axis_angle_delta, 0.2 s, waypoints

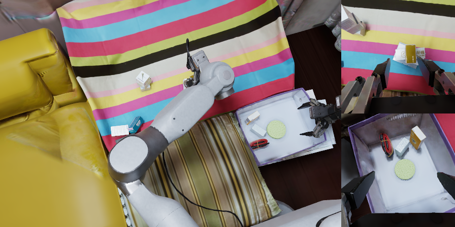R 341 -297 82, 16 47 -87, 95 -32 0, 100. L 599 42 161, 34 6 -94, 18 -98 0, 46. Camera 196 259 1363, 25 -8 -97, -32 -95 0

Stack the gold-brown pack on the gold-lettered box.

right position: 0.0 0.0 0.0; rotation: 0.29 0.32 0.90 0.1; gripper: 10.0
left position: -3.0 5.5 1.5; rotation: 0.62 0.72 0.31 0.1; gripper: 4.6
